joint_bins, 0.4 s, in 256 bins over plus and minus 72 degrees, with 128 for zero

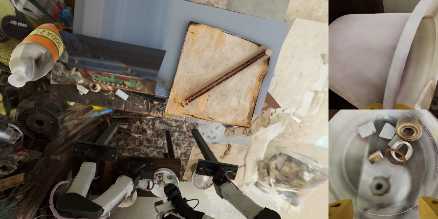R joints 120 73 35 -30 -1 -2, -136 -80 128, -21 33 -92, 85 52 -1, 46. L joints -90 96 31 -35 57 14, -137 135 102, -83 10 -54, -54 8 84, 8. Camera 446 83 907, -21 -8 -97, 18 -98 4

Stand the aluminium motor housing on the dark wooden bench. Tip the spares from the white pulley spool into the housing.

128 128 128 128 128 128 129 128 129 129 127 128 129 0
